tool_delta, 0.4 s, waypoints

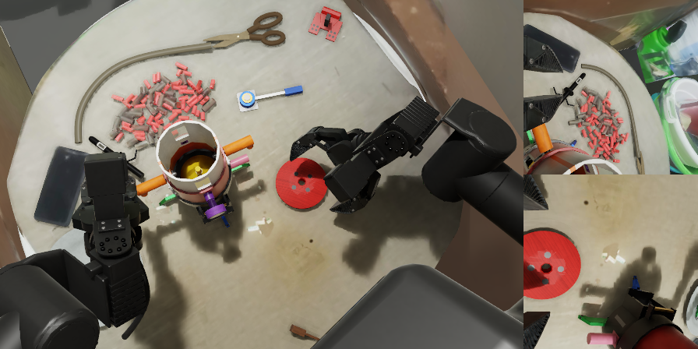R 79 962 198, -51 84 -19, -63 -22 75, 108. L -231 813 168, -27 73 62, 96 23 16, 30. Camera 1005, 0 98 22, 100 0 0

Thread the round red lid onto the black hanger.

R485506494520498517499 L510501516492481472501
